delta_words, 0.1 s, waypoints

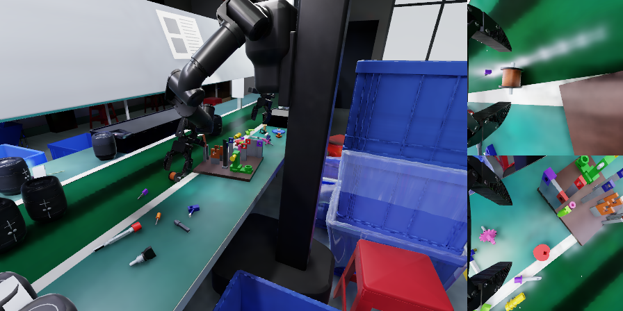R 150 377 1414, -26 95 -16, -49 0 87, 105. L -272 501 977, -28 87 -41, 83 0 -56, 97. Camera 533, 0 38 92, 100 0 0

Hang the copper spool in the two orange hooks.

R right 0 tipaway 0 L right 1 down 9 near 6 tipaway 1 open 1
